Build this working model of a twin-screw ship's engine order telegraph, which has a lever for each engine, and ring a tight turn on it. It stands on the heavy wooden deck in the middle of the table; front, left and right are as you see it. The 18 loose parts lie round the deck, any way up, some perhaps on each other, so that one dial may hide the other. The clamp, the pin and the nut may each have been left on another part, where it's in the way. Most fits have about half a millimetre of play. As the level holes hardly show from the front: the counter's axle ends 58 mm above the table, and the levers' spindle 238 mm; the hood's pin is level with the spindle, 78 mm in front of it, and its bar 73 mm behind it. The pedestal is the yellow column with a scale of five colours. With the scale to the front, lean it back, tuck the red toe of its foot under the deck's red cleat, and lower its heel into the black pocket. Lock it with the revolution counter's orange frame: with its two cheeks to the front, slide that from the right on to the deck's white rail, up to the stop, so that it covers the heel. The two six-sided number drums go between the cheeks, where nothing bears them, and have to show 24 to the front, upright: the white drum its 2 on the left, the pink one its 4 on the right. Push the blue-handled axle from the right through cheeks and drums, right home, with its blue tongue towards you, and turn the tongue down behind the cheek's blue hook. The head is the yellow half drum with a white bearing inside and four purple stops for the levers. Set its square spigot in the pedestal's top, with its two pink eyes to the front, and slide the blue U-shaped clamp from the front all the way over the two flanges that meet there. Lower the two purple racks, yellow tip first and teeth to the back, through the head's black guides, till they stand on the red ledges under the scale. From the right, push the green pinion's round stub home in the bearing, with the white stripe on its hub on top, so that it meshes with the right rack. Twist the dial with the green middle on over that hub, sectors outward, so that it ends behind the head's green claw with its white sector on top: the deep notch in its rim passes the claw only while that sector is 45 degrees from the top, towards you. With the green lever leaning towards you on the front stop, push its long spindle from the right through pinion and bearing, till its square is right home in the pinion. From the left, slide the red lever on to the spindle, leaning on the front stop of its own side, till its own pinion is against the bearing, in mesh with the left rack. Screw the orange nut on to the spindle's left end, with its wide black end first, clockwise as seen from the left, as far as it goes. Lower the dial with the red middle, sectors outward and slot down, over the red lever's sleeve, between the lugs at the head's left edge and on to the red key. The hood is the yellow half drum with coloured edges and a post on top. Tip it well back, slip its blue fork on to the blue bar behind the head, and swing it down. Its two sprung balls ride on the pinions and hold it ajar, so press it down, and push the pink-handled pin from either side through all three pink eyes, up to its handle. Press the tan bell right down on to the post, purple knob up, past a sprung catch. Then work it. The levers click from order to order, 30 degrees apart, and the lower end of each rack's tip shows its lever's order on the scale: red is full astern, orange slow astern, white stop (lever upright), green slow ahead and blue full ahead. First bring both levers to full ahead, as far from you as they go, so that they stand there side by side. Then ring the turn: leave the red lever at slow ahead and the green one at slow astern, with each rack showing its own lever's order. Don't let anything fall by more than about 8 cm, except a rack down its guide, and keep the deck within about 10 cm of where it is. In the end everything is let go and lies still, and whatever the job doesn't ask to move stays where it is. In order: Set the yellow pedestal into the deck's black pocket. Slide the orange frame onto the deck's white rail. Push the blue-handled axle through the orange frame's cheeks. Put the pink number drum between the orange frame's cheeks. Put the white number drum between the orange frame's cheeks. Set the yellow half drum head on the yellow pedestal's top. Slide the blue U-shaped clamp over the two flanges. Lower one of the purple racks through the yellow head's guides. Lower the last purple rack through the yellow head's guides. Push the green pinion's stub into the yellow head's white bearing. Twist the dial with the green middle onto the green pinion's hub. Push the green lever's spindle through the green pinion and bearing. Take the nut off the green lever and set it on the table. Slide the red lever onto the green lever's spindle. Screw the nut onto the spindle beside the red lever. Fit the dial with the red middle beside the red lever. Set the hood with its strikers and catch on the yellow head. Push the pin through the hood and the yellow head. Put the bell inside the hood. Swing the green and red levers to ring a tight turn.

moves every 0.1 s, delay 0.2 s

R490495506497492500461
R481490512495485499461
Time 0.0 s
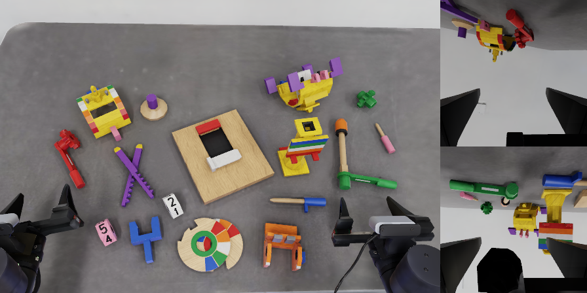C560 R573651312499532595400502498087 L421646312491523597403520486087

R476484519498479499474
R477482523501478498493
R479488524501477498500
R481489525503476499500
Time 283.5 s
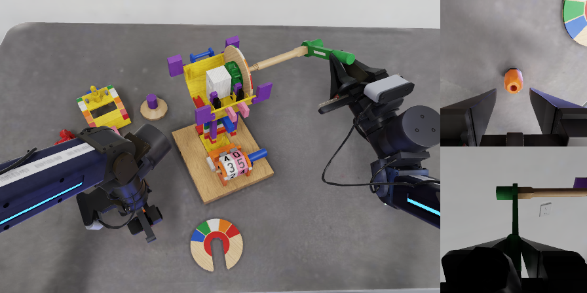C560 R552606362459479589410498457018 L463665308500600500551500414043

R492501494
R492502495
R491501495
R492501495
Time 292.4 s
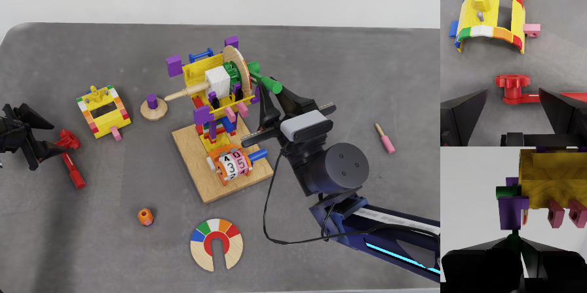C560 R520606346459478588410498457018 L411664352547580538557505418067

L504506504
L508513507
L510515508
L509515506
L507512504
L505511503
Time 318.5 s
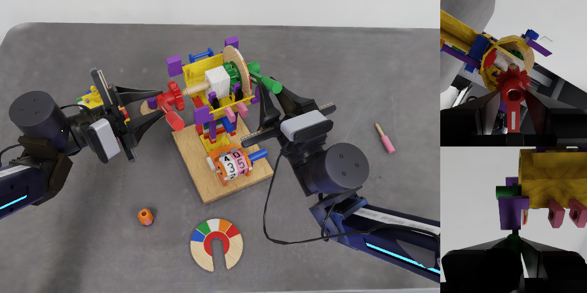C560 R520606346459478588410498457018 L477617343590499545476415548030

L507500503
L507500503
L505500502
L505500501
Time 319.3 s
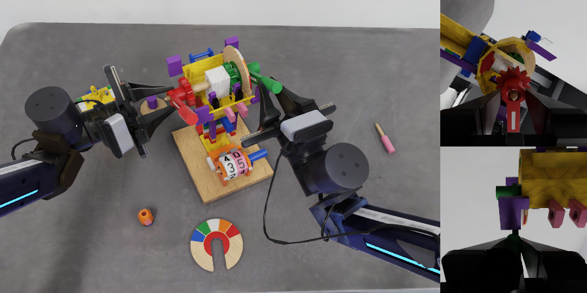C560 R520606346459478588410498457018 L482617345589500546475415547030

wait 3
L506499501
L512499504
L513500506
L512500505
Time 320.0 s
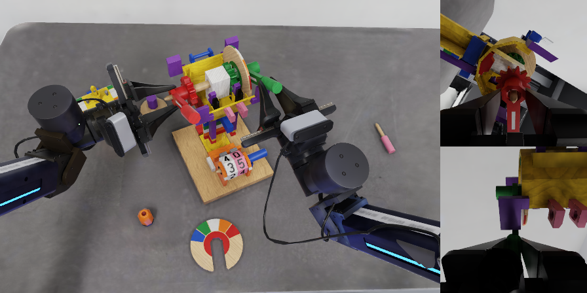C560 R520606346459478588410498457018 L484617346589500545476416548030

L508500503
L507500502
L508500502
L509500502
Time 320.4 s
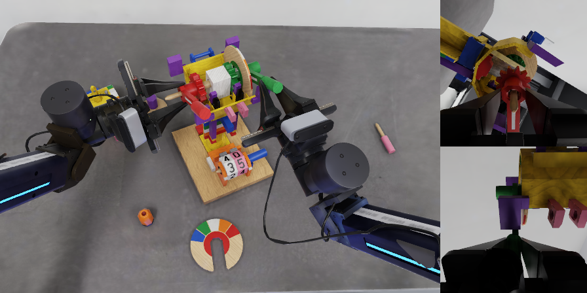C560 R520606346459478588410498457018 L487617348589500545476416548030

R498500498 L510500501500501500490
R496500498 L512500501
R495501497500497500490 L512500500
R494501497500496500490 L509499499
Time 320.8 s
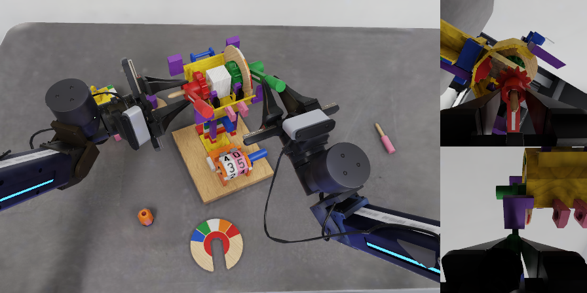C560 R521606347461478589408498460018 L488617349589500545476415548030

R492501496500495500490 L507499498
R491501496500495500490 L507500498
R491501496500495500490 L507500498
R491501496500495500490 L507499498
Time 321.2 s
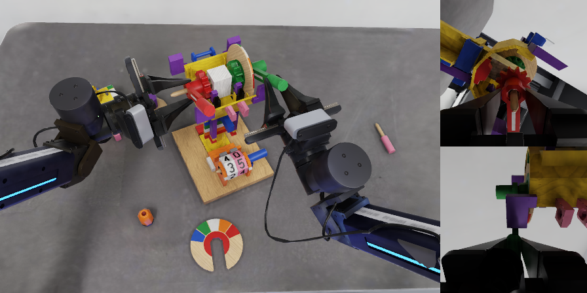C560 R522606347462477590408498461018 L489617350589500545476416548030

R491501496500495500490 L507499498
R492501496500495500490 L507500498
R491501496500495500490 L507500498
R491501496500495500490 L507500497
R492501496499495500490 L506499497
R491501496499495499490 L506500498
R491502496499495499490 L506500498
R491502497500495500490 L506499498
R492501497500496500490 L506499498
L503500499
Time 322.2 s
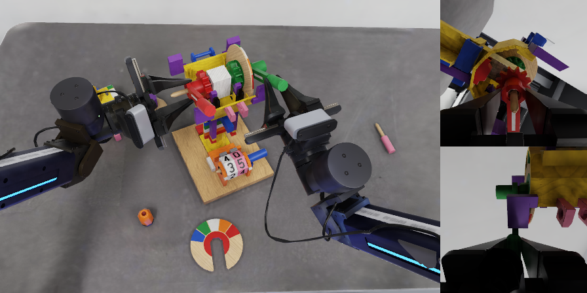C560 R522606347462477590408498461018 L490617350589500545476416548030

L502500499
L502499499
L502499498
L500500498
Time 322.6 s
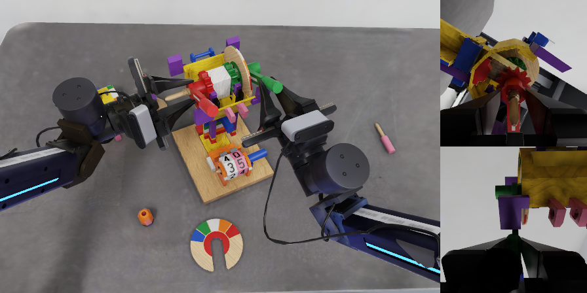C560 R520606346459477588410498457018 L491617349589500545476416548030

L499500498
L497499497499501500490
L496499496
L495500496498501499490
L494500496
L494500496498501498490
L494500496497501498490
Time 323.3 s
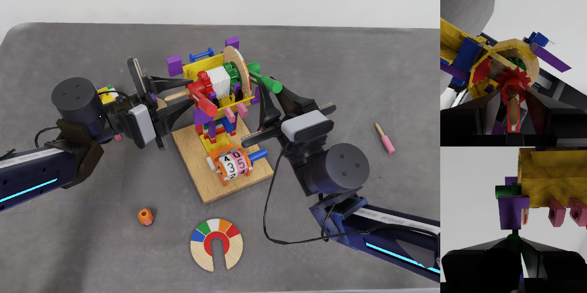C560 R520606346458477588410498457018 L490617349589500545475416549030

L496500496496501498490
L497500496496501498490
L496501497497501499490
L496501498
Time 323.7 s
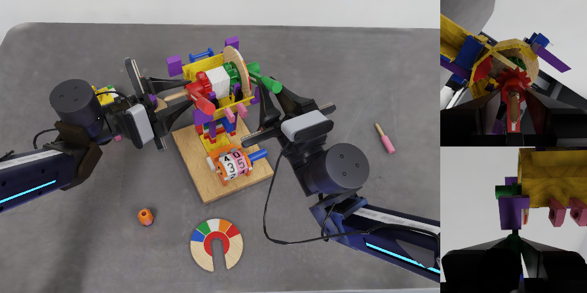C560 R520606346458477588410498457018 L490617349589500546473418551030

L496501498501501500490
L497501498502501501490
L498501498504502502490
L498501498504502502490
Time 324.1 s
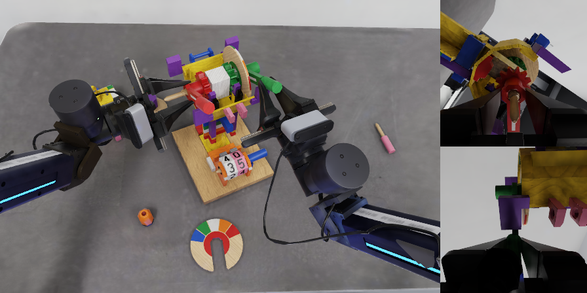C560 R520606346458477588410498457018 L489617349589500546473419552030

L498501498504502502490
L498501499504501502490
L498501499
L498500499500501500490
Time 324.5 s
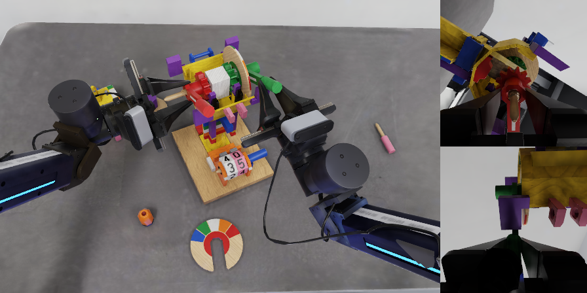C560 R520606346458477588410498457018 L489617349589499545475416548030

L498500499498501499490
L498500499496501498490
L499500499495501498490
L499499499495501498490
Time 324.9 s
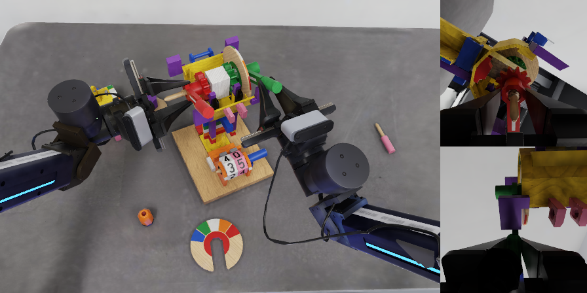C560 R520606346458477588410498457018 L489617349589499545475416548030

L499499499496501498490
L499499499496501499490
L499499499499501500490
L499499499502501501490
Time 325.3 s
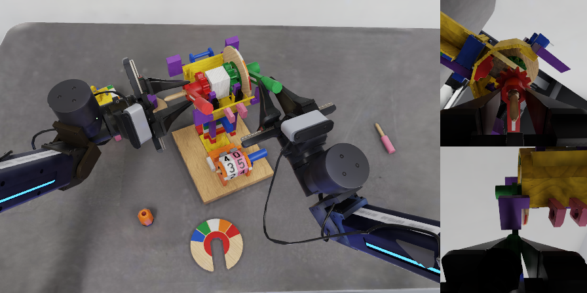C560 R520606346458477588410498457018 L489617349589500545473419552030

L499499498503501501490
L499498498504501502490
L499498498505501502490
L499499498505501502490
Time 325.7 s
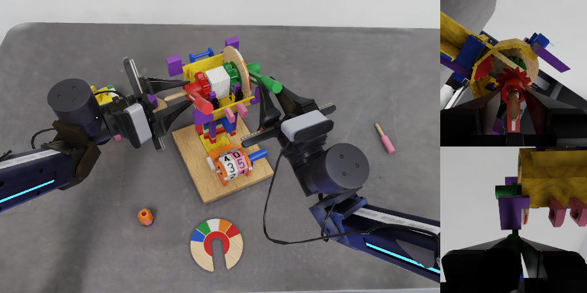C560 R520606346458477588410498457018 L489617349589500545474418552030

L499499498504501501490
L500499497503501501490
L500499497501501500490
L499499498498501499490
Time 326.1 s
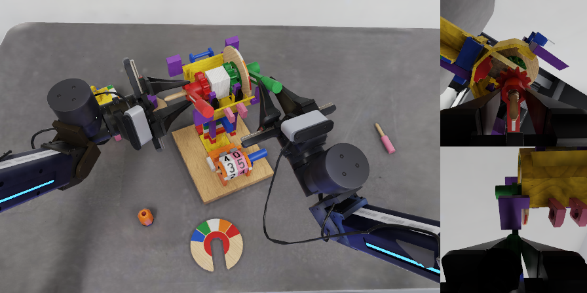C560 R520606346458477588410498457018 L489617349589500545476416548030

L501500499
L503500499
L506500500501501500490
L508500501
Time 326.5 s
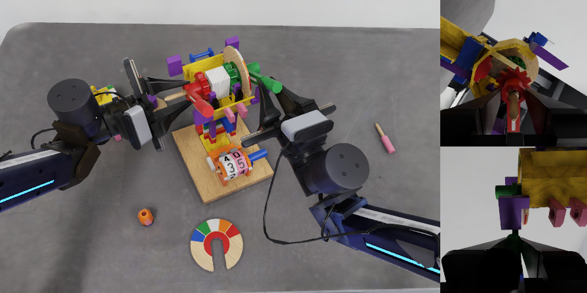C560 R520606346458477588410498457018 L489617349589500545475416549030

L508499500503502501490
L505499499
L503499498
L503500498
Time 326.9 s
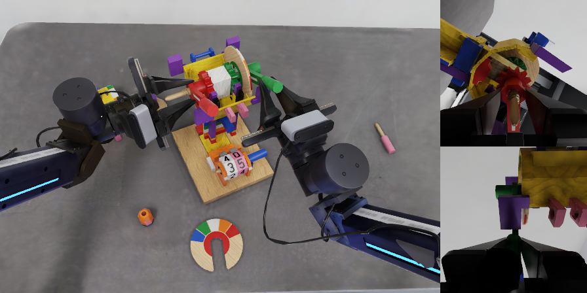C560 R520606346459477588410497458018 L491617349589500545476416548030

L503500498
L503499498
L503499498
L502500498
L502500498
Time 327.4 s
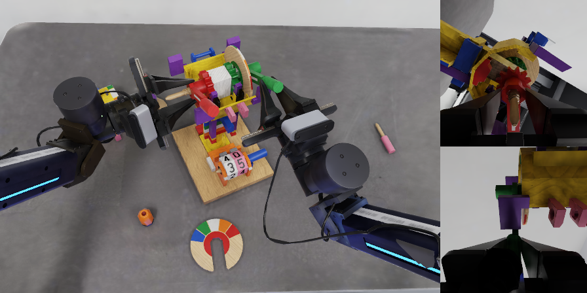C560 R520606346459477589409497458018 L491617350589500545476415547030

R498500499 L502499498
L502500498
L502500498
L502499498
L502500498
L501500498
L501500498
L498500499500500500490
L494500501500499500490
L495500501500499500517
L495500501500499500517
L495500502500498500514
L487502513498492500500
L486503516498490500500
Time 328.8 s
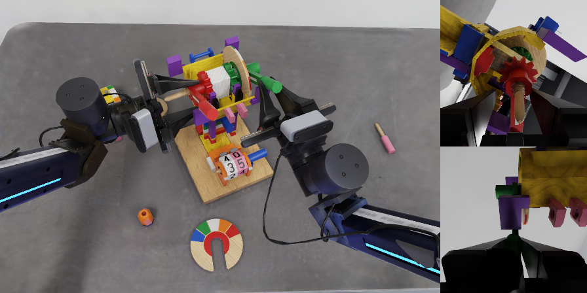C560 R520606346459477588410498457018 L494616346593499537480415548044

L486503516498490500500
L489503513498492500500
L485503504498495500500
L480503497498497500500
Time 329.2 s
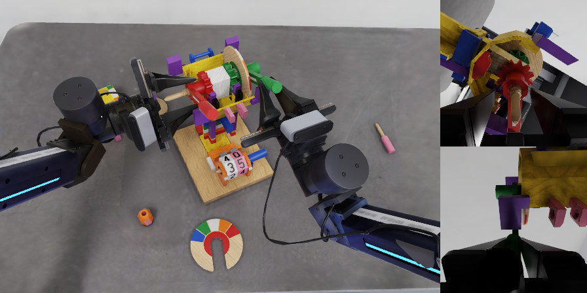C560 R520606346459477588410498457018 L492616348591499541478415547045

L478501492
L479500490
L487500493
L495500497
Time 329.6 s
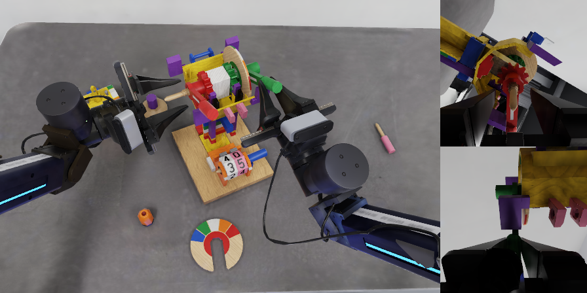C560 R520606346459477588410498457018 L484617347589500545476415548045

L494500499493498499500
L488499499487496497500
L491502502481495497500
L497507504478494497500
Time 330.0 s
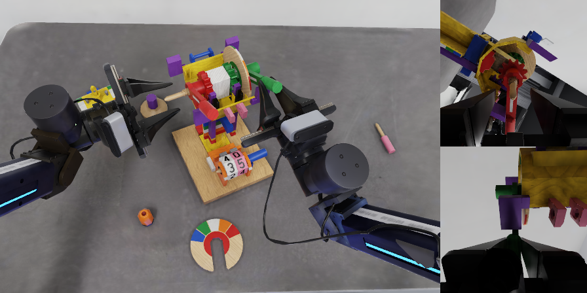C560 R520606346459477588410498457018 L481616345589501545475418551045

L501509505478494497500
L503508505479494497500
L503508505479494497500
L503509504479494498500
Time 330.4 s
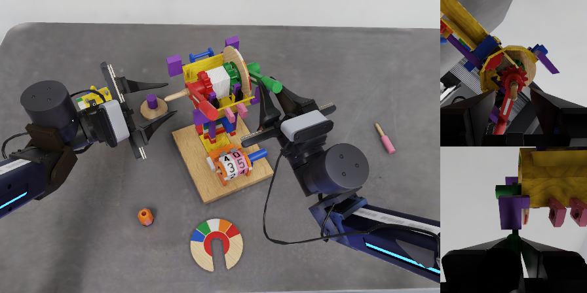C560 R520606346459477588410498457018 L480618345586510550469434568045

L503510502479493498500
L503511501479493499500
L503512500479493499500
L503513499479493500500
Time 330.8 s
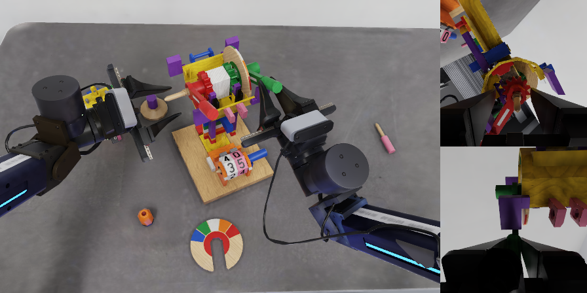C560 R520606346459477588410498457018 L482622346583522552462454580045

L502514497480492500500
L502514497480492501500
L501514496481492501500
L500514494481491502500
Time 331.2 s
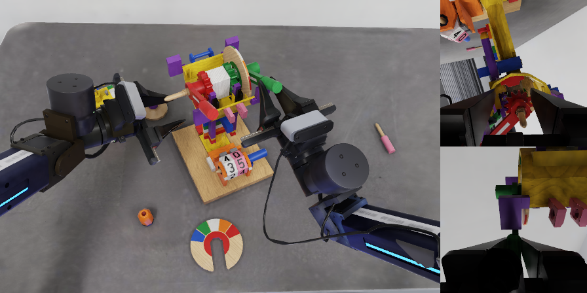C560 R520606346459477588410498457018 L483627345578536551454476586045

L500516492480491503500
L499515492481491503500
L498515490482491503500
L497516489482490504500
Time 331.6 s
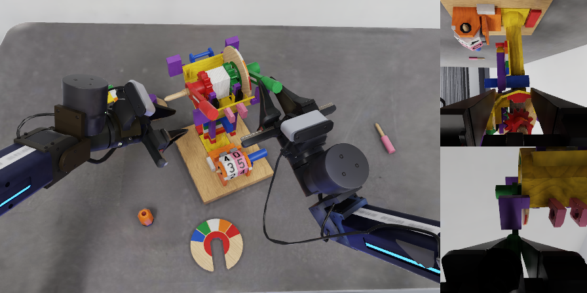C560 R520606346459477588410498457018 L483633342572551548446496584045

L497516487482490505500
L496515487482490506500
L494515485483490507500
L493516484483490507500
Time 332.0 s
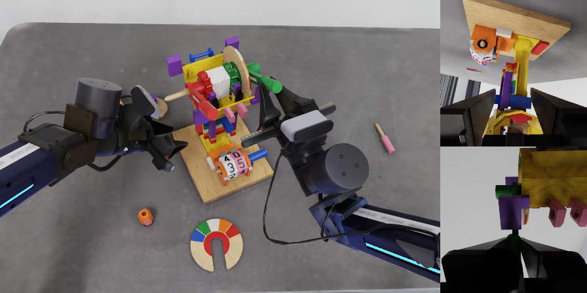C560 R520606346459477588410498457018 L482639337563565542436512576045

L491516483484489508500
L491515482484489509500
L489514481485489510500
L488514480485490511500
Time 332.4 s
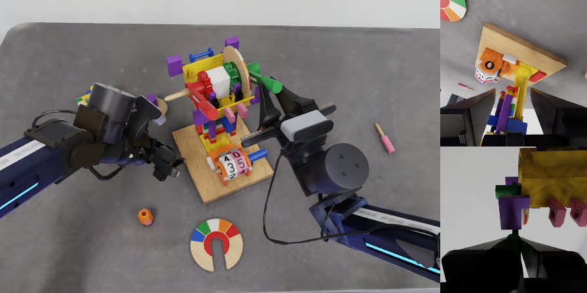C560 R520606346459477588410498457018 L480645330551579533426521563045

L486514480486490512500
L485513479486490512500
L484513478487490513500
L483513478488490514500
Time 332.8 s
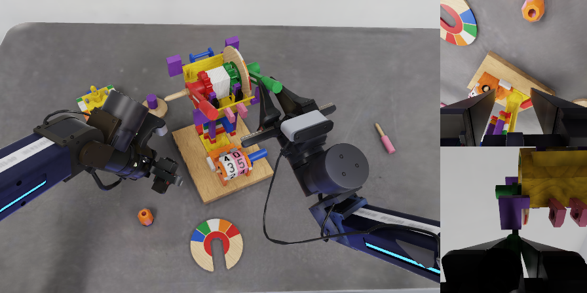C560 R520606346459477588410498457018 L476651322535591522415521549045

L483513480489491515500
L483512484491492513500
L487510488493494511500
L490509491495495509500
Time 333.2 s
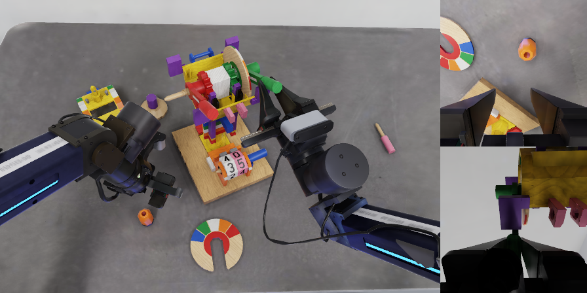C560 R520606346459477588410498457018 L470656314518598510408513536045

L492509493496497507500
L493507496497498506500
L494507496498498505500
L494507496498499505500
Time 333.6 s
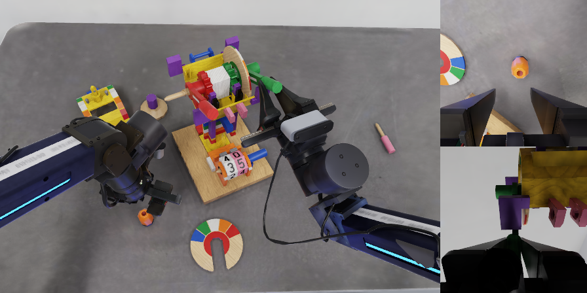C560 R520606346459477588410498457018 L467659310507600504405506530045

L494506496498499504500
L494506496498499505500
L495506496498499505500
L496504498499500503500
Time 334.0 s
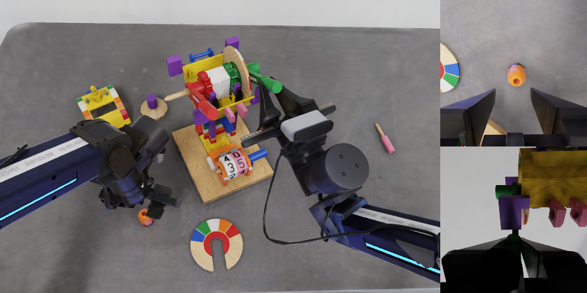C560 R520606346459477588410498457018 L465661309503600501404503528045

L497502500
L498500501
L498500501
L498500501
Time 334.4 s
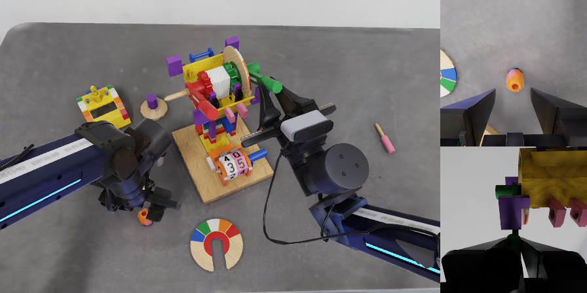C560 R520606346459477588410498457018 L465663308501600499404501528045

L498500501
L498500501
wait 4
L500508500
L500517500
L501520501
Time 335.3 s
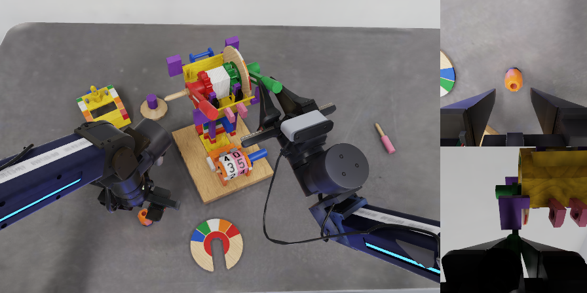C560 R520606346459477588410498457018 L464663308500600499404500528045

L502516502
L502513502
L501511502
L501507502
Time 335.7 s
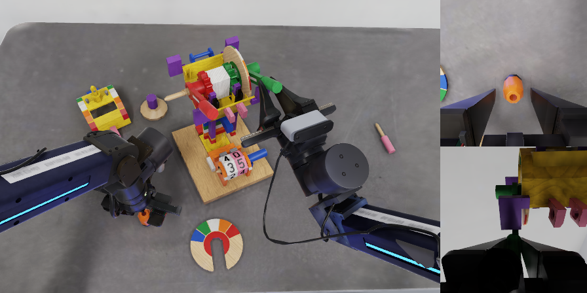C560 R520606346459477588410498457018 L464669307499600499404500528045

L501503502
L501501501501500500460
L500500500500500500460
L500500500500500500469
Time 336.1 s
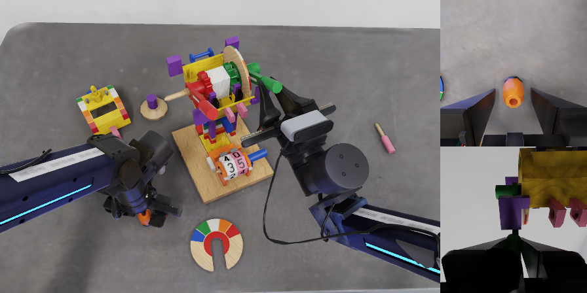C560 R520606346459477588410498457018 L464671308500600499404500528038

L501500500500500500474
L501500500500500500474
L500500500500500500474
L500493499
L500486499
L500475499
L500468499
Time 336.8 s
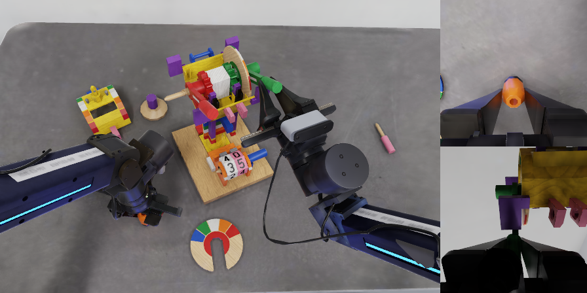C560 R520606346459477588410498457018 L464670308499600499404500528027

L500478499
L499491498
L499498498
hold
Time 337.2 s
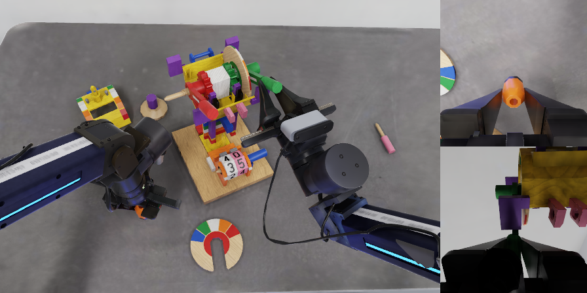C560 R520606346459477588410498457018 L464662308500600500404500528027

hold
hold
hold
hold
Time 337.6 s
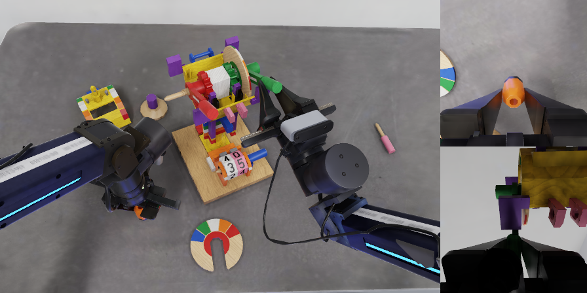C560 R520606346459477588410498457018 L464662308499600499404500528027

hold
L505501505502494495490
L510502510503487490490
L513501513503483487490
L514499513503482486490
L513497512503483485490
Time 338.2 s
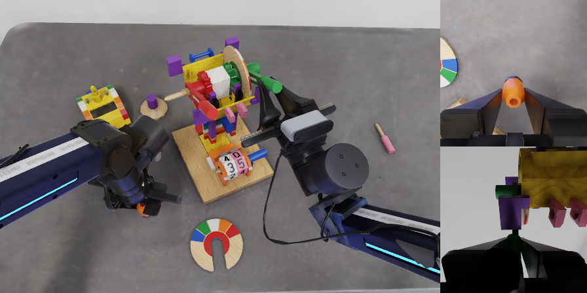C560 R520606346459477588410498457018 L465662309504600501403503522027

L513495512503483485490
L512494512503484485490
L512493512502484484490
L511491513502484484490
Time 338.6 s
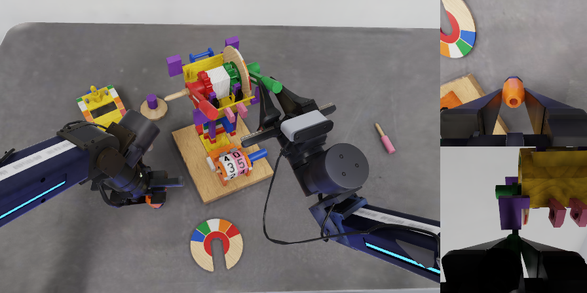C560 R520606346459477588410498457018 L470661314521597508402522498027

L511489513502485483490
L510488513501485483490
L509487513501485483490
L509485513501486482490
